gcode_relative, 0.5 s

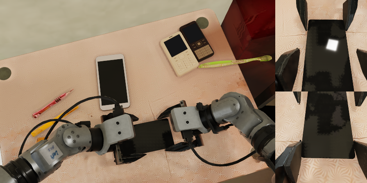R 229 -106 10, -1 79 -61, 100 1 0, 71. L 231 -40 31, -2 -82 -57, -100 1 2, 79. Camera 98 -10 735, 32 -7 -94, -22 -98 0

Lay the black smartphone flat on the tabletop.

T1 G91 G1 X0.0 Y0.0 Z0.0 A0.0 B0.0 C0.0 S29.9
T2 G91 G1 X0.0 Y0.2 Z0.1 A0.1 B0.0 C0.1 S79.8
